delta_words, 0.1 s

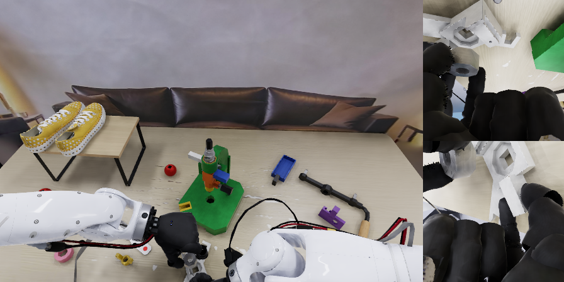R -30 659 160, -18 89 42, 93 1 37, 14, tips -36 -137 192, -18 -151 190, -42 -128 96, -29 -131 86, -8 -124 83. L -59 610 213, 19 87 -46, 93 0 38, 30, tips -17 132 201, -11 167 186, -28 134 93, -16 135 89, 2 128 78. Camera 686, -1 69 73, 100 1 0

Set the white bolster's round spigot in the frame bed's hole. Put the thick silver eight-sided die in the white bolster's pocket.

R down 5 near 1 tipaway 0 close 14t500500500r500500500 L right 8 down 2 near 4 tipaway 0 close 30i500500500r500500500
